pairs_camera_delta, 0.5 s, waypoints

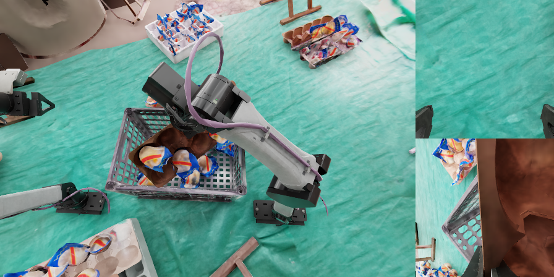R -76 -64 506, -30 -8 95, 56 79 24, 3. L -555 -107 576, 4 -10 99, 100 2 -4, 90. Camera 788, -2 -38 -92

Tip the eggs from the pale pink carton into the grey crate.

R: position x=-54 y=-15 z=-18 rotation rx=+20.6 ry=-3.9 rz=+13.6 grip=-3 | L: position x=+0 y=+0 z=+0
